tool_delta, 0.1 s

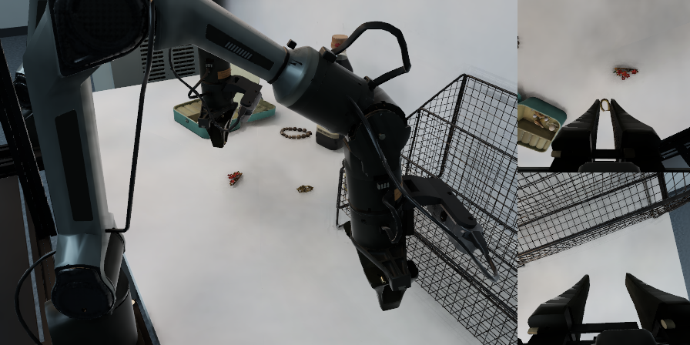R 150 417 417, 18 98 2, 13 0 -99, 59. L -77 439 829, 1 100 3, -29 3 -96, 15. Camera 507, 0 53 85, 100 0 0

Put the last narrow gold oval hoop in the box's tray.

R500500500500500500501 L487463489500504502496
